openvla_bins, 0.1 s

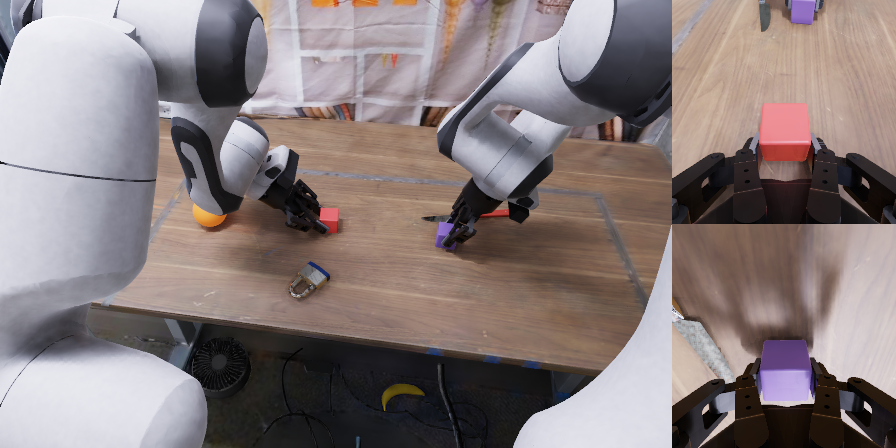R 246 19 933, -33 62 71, -22 69 -69, 39. L -32 -9 976, 75 49 44, -5 70 -71, 39. Camera 703, 0 -71 -70

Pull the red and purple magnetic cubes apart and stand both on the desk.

128 128 128 128 128 128 0 128 128 128 128 128 128 0
